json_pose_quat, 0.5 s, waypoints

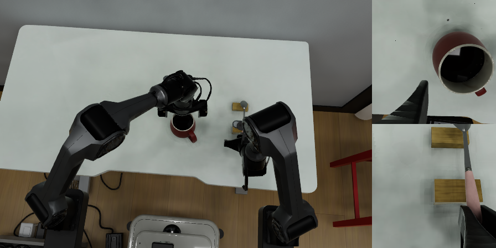R 286 -225 57, 61 -1 -79, -2 -100 0, 12. L 324 -11 145, 2 -2 -100, 7 -100 2, 99. Camera -26 -32 1151, 30 1 -95, 7 -100 1
{"right": {"position": [0.286, -0.225, 0.057], "rotation": [0.003, 0.946, -0.009, 0.323], "gripper": 0.012}, "left": {"position": [0.324, -0.011, 0.145], "rotation": [0.009, 0.999, 0.033, 0.011], "gripper": 0.099}}

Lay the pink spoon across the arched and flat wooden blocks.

{"right": {"position": [0.292, -0.222, 0.059], "rotation": [0.002, 0.942, -0.008, 0.335], "gripper": 0.000}, "left": {"position": [0.321, -0.012, 0.143], "rotation": [0.003, 0.999, 0.036, 0.004], "gripper": 0.100}}
